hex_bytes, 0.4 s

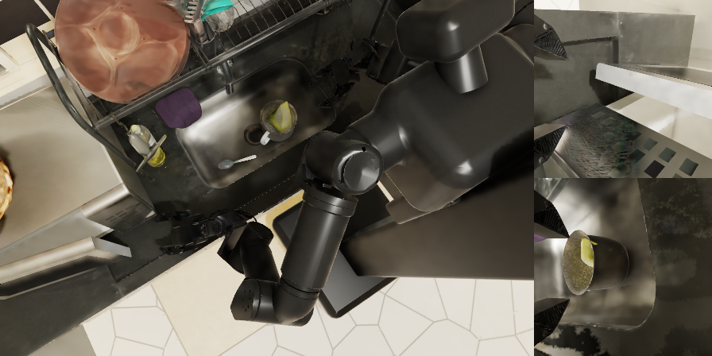R 160 1136 567, -61 76 -22, 34 0 -94, 68. L -318 1118 112, -85 52 -6, -20 -22 96, 73. Camera 1216, 0 97 25, 100 0 0

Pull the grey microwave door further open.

80080080080080080056C9FD76F8F37D7902951467
